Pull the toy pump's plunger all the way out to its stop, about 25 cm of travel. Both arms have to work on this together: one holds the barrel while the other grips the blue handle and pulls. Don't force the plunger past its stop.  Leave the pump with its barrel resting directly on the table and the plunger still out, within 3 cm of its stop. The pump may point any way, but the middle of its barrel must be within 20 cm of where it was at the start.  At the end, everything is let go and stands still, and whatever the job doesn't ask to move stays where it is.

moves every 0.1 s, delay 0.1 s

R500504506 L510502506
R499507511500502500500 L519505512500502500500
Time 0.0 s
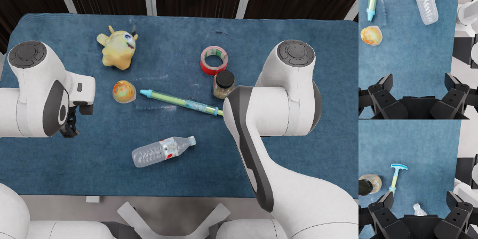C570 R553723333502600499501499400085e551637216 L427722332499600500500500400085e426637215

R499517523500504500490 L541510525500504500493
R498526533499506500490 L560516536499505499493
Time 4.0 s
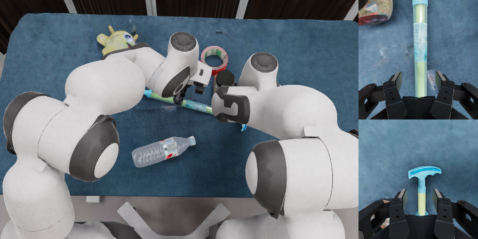C570 R552777360500600500471500404042e552634278 L501778375501600500471500404056e445647297

R497537493 L497535495
R498538493 L497534494
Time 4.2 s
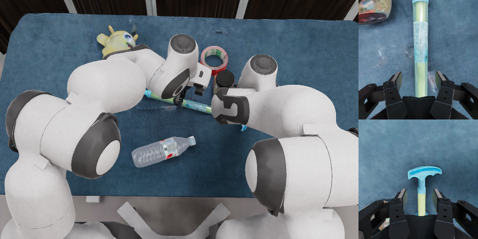C570 R552780360500600501471501404042e552635280 L501782375501600500471500404056e445649299

R498535495 L498529494
R498527497 L498519496
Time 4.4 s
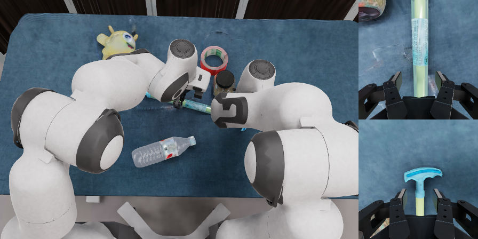C570 R552786359500600500471500404042e552636284 L501788374501600499471500404056e446651302

R499519499 L499511497
R499512500 L499504498
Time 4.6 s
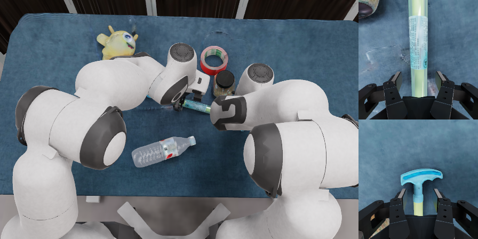C570 R552789358499600500471500404042e552637286 L500791374501600499471499404056e447652303

R499508501 L499501499
R499506502
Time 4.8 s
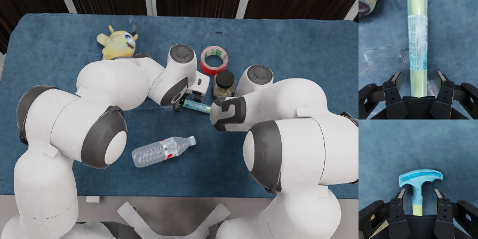C570 R552789358499600500471500404042e552638287 L501791374501600499471500404056e447653303

R499506502
R499506502
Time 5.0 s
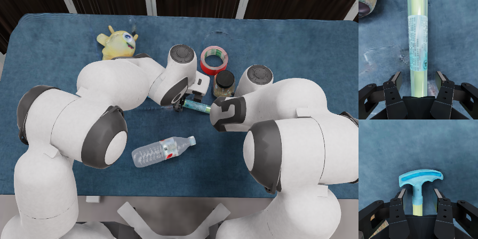C570 R552789358499600500471500404042e552638287 L501791374501600499471500404056e447653303

R499506502
R499506501
R499506501 L499499498
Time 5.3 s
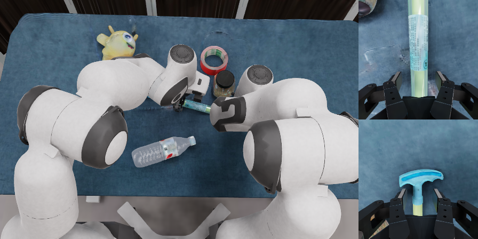C570 R552790358499600500471500404042e552638287 L501791374501600500471500404056e447653303

R499505501 L499499498
R499504502 L499499498
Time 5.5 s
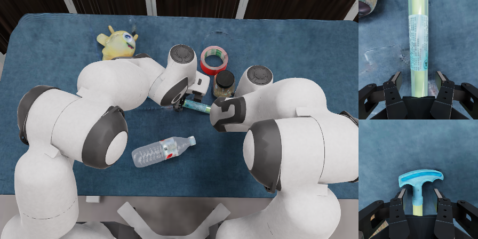C570 R551790358499600500471500404042e552638288 L501791374501600500471500404056e447653303

R499502502 L498499498
L498499498
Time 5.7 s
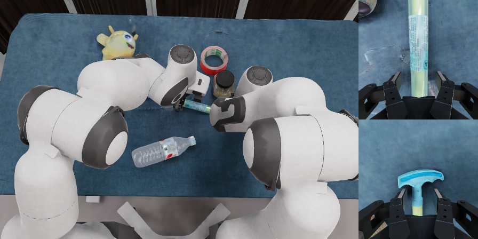C570 R551791358499600500471500404042e552639289 L501792374501600500471500404056e447653303

L498499499
R502498500 L499498499
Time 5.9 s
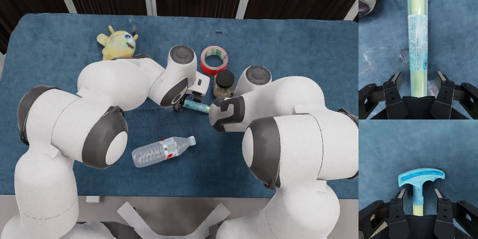C570 R551791359499600500471500404042e552639289 L500792374501600500471500404056e447653303

R503499499 L499498499
R503499499 L499498500
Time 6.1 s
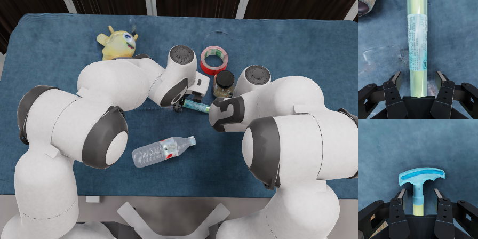C570 R551791359500600500471500404042e552639289 L500792374501600500471500404056e447653303

R503499499 L499498500
R502499499 L500498500
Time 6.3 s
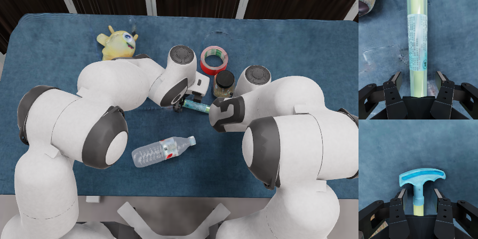C570 R551791359500600500471500404042e552639289 L500792374501600500471500404056e447653303

hold
hold
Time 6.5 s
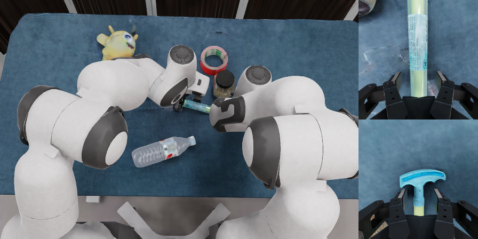C570 R552791359500600500471500404042e552639289 L500791374501600500471500404056e447653303

hold
hold
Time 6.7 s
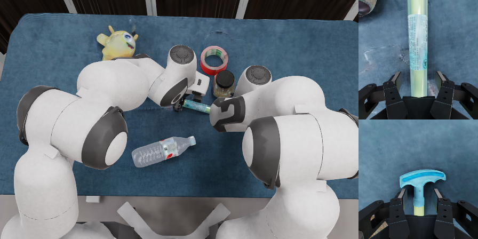C570 R551791359500600500471500404042e552639289 L500791374501600500471500404056e447653303

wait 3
R500499499500501500460 L500500500500500501460
R500499499499501500460 L500500500500500501460
